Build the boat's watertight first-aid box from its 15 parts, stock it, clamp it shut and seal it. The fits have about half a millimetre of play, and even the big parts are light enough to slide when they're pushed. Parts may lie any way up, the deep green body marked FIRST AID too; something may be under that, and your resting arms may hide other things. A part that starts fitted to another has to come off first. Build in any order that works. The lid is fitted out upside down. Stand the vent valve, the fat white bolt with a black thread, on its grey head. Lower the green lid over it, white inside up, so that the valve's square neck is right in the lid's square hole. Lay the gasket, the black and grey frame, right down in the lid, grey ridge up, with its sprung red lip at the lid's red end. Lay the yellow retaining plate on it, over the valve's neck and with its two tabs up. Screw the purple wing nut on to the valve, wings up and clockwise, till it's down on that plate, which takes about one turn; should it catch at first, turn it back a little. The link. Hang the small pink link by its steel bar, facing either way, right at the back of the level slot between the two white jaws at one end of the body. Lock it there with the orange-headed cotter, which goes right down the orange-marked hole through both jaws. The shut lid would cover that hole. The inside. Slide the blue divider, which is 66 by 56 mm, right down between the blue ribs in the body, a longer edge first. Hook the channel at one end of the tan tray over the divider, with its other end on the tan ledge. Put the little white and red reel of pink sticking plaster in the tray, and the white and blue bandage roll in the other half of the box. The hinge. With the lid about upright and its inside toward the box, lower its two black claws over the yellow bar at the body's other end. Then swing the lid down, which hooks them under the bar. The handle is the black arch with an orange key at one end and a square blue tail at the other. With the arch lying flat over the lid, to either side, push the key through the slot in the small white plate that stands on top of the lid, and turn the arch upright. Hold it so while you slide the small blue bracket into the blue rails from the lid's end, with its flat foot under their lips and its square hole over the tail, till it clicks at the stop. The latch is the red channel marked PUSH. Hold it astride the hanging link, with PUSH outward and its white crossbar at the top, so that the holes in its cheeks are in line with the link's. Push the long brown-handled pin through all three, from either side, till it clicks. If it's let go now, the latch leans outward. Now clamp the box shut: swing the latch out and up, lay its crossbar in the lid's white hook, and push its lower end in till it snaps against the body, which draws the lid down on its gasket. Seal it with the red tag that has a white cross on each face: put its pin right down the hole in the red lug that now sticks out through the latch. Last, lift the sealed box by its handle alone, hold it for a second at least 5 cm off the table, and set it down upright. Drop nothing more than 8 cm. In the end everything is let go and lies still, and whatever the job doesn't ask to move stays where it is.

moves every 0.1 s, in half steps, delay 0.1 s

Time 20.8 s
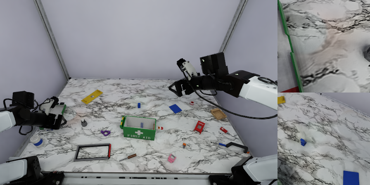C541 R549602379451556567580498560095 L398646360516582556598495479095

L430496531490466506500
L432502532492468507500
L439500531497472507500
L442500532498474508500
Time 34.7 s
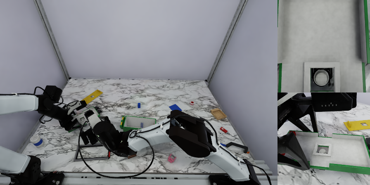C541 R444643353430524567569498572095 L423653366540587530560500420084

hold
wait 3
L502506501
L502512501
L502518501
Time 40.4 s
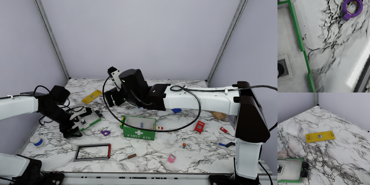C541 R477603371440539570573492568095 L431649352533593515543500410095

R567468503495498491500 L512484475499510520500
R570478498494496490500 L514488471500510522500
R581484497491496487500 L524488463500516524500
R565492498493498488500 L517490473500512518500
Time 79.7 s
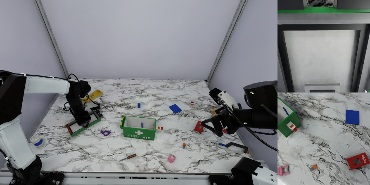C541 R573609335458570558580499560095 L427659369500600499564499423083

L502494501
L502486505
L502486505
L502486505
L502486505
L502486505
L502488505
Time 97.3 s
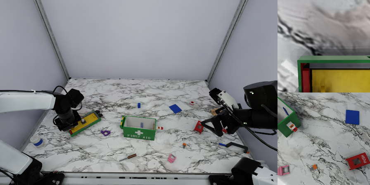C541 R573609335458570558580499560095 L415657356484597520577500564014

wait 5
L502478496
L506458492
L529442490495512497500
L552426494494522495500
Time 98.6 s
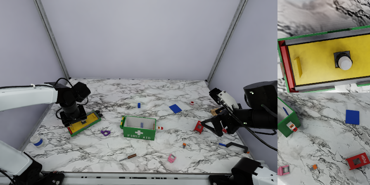C541 R573609335458570558580499560095 L426647357488597521586500550056

L587488480474548494511
L590488483477550493500
L590492483477550491500
L587494484478548490500
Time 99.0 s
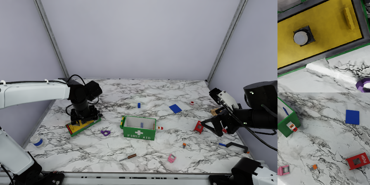C541 R573609335458570558580499560095 L439646356492599514596504528070

L562494486482536491500
L555498487485532490500
L548502488486528491500
L551502491486528491500
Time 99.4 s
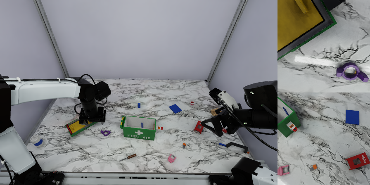C541 R573609335458570558580499560095 L448647355496600508599503511070

L550502493488524492500
L538498496491518491500
L531496495493514492500
L527496495493514492500
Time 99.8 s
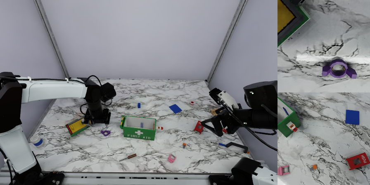C541 R573609335458570558580499560095 L454649355497600504600502501070

L530498497493514492500
L530500497493514492500
L530500497493512492500
L532498498495512491500
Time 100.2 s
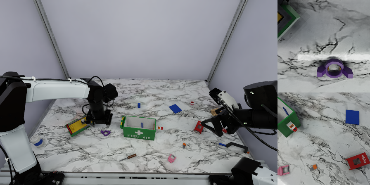C541 R573609335458570558580499560095 L456650354497600502600503496070

L529496500495510491500
L524492500497508492500
L519490502497504492500
L517488502497504492500
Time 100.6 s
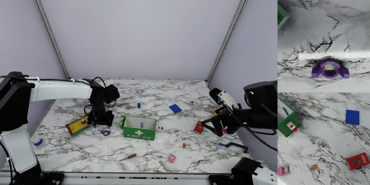C541 R573609335458570558580499560095 L457651354497600501600503492070

L517488502497504492500
L517488502497504492500
L513492500499502493500
L507496499
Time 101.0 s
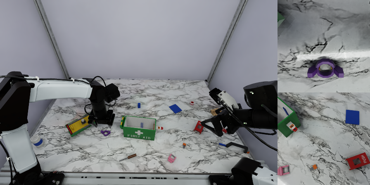C541 R573609335458570558580499560095 L459650355500600501600500491070

hold
hold
hold
hold
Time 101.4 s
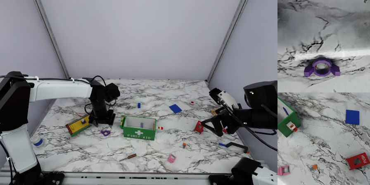C541 R573609335458570558580499560095 L459650354501600500600499491070

L501516503
L505534504501498498500
L503534504
L500542500
L497544496
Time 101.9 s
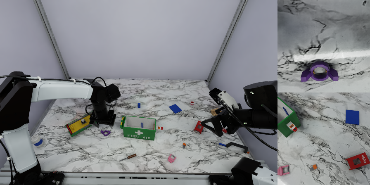C541 R573609335458570558580499560095 L460652355502600501600498491070

L495536496
L495536496
L496532498
L497534496
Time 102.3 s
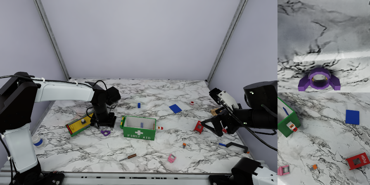C541 R573609335458570558580499560095 L460656355503600501600497491070

L494534495
L493534492498498504500
L491532491
L491532491
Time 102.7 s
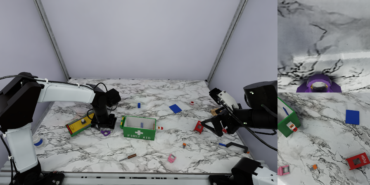C541 R573609335458570558580499560095 L460659355502600501600498491070

L491526491
L492520494
L494516495
L494514495
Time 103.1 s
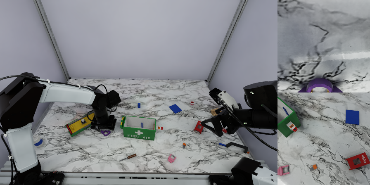C541 R573609335458570558580499560095 L460660355502600501600498491070

L492514494
L493514492
L493514492
L495508496
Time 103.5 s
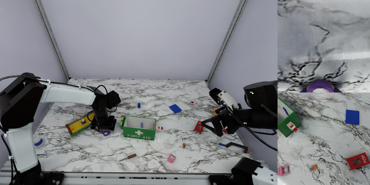C541 R573609335458570558580499560095 L459662354502600500600498491070

L498504499
hold
hold
hold
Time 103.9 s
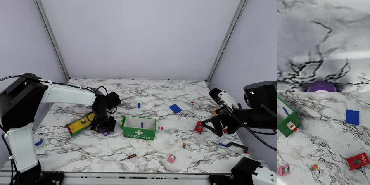C541 R573609335458570558580499560095 L459662354502600500600498491070

hold
hold
L499500502
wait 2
L497500501499500502460
L497500501499500502460
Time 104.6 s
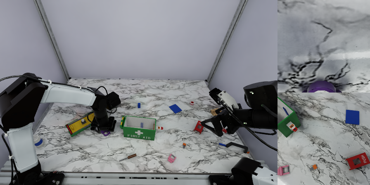C541 R573609335458570558580499560095 L459662354502600500600498491063

L499498502499500502460
L499498502500500500460
L501498503500500500460
L501498503500500500460
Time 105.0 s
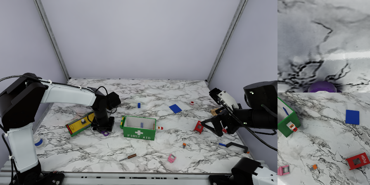C541 R573609335458570558580499560095 L459662354501600500600498491049

hold
L504498502
L504498502
hold
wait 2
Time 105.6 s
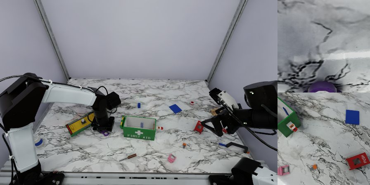C541 R573609335458570558580499560095 L459662354501600499600499491049

hold
L499478502
L499456502
L487440505500484500490
L475432506500470500490
L461434508500456500490
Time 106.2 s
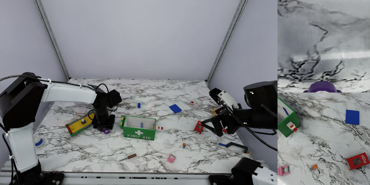C541 R573609335458570558580499560095 L460659355501600499600499493049

L453432511500448500490
L452438512503442499490
L452444512503442499490
L453450511503440499490
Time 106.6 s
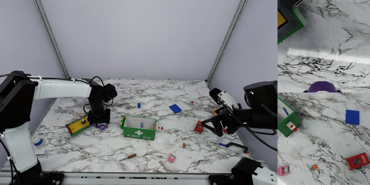C541 R573609335458570558580499560095 L455653356500600498599500516049

L455452511503440499490
L456456514503440499490
L456458512504440497490
L456460512504440497490
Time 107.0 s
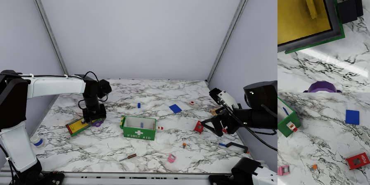C541 R573609335458570558580499560095 L449649358500600498591501542049

L456460512504440497490
L457462511504440497490
L459464511505440498490
L459464511505440498490
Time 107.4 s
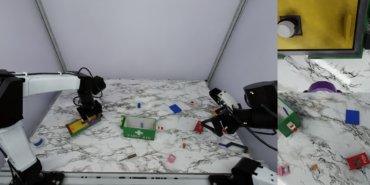C541 R573609335458570558580499560095 L443647360500600498576501565049

L459464511505440498490
L456466512504440497490
L456470512503440499490
L458474513505440498490
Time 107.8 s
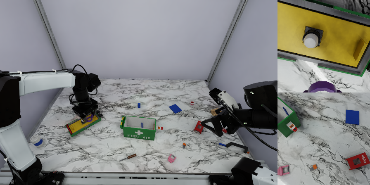C541 R573609335458570558580499560095 L438645362501600498555501584049

L459476511505440498490
L459482511505440498490
L457486511505440498490
L460492510504444500490
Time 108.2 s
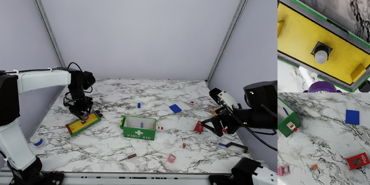C541 R573609335458570558580499560095 L433645364501600499530501595049

L463496507504450500490
L473496505504462500490
L480504499504476500490
L487510496503486499490
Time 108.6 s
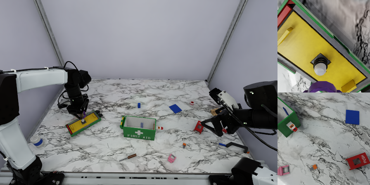C541 R573609335458570558580499560095 L430645366501600500509500600049

L487516494502492501490
L489516495502494501490
L489516495502494501490
L489520495
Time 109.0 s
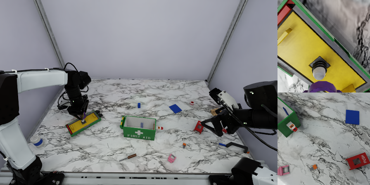C541 R573609335458570558580499560095 L430646367501600500506499600049

L488516492
L488512492
L488508492
L488506492
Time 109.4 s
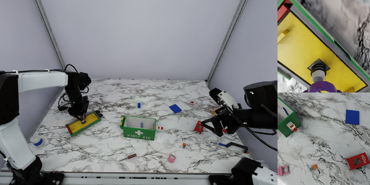C541 R573609335458570558580499560095 L430648367502600501506499600049

L488506492
L488504492
L491500496
L496496498
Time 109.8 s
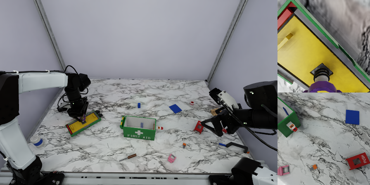C541 R573609335458570558580499560095 L429649366501600500504500600049

L500494500
L502492501
L502492501
L502494501
hold
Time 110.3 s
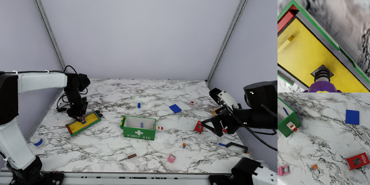C541 R573609335458570558580499560095 L428649366501600500504500600049

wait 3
L503508499501500498490
L506514501
L506514501501502498490
L505516503
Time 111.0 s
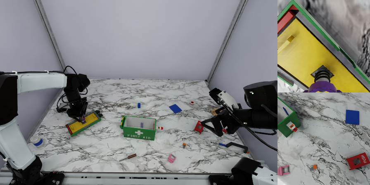C541 R573609335458570558580499560095 L428650366501600501504499600049

L506518501
L504520500
L505522498
L505524498
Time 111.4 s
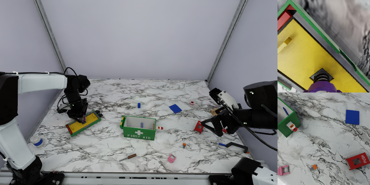C541 R573609335458570558580499560095 L428651366501600502504498600049

L504524495
L504520497
L504514500
L504512497
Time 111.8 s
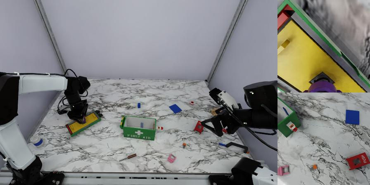C541 R573609335458570558580499560095 L428653365501600502504498600049

L504512497
L504512497
L504512497
L504510497
L502510496
L502508496
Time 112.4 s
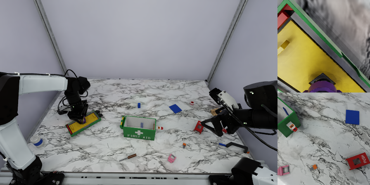C541 R573609335458570558580499560095 L428653365501600502504498600049

L501504498
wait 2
L501504498497540501490
L501504498499580502490
L501504498499616502490
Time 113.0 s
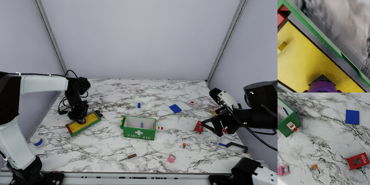C541 R573609335458570558580499560095 L428654365501600502510498599049

L500504500499634502490
L500506500501644503490
L500506500501648503490
L501506498501650503490
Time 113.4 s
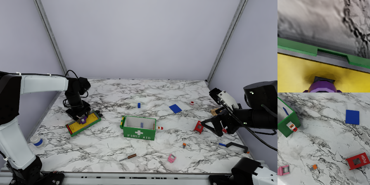C541 R573609335458570558580499560095 L427654366502600501564498577049

L501506498501652503490
L501506498499612502490
L501506498499572502490
L503504499499538502490
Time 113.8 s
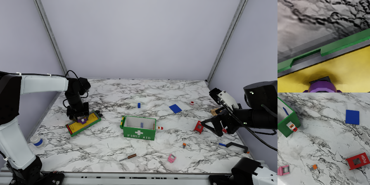C541 R573609335458570558580499560095 L427654367501600500596499526049

L503504499498520499490
L503504499498512499490
L503504499498508499490
L503504499
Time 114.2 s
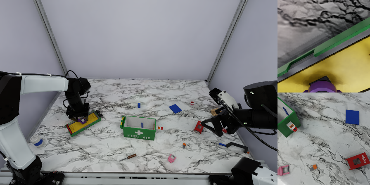C541 R573609335458570558580499560095 L426654367501600500599499515049

hold
hold
hold
hold
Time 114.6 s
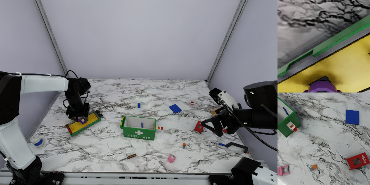C541 R573609335458570558580499560095 L426654367501600500599499513049

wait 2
L500504500499540502490
L500504500499580502490
L500506500501614503490
L500506500501632503490
L502506501501642503490
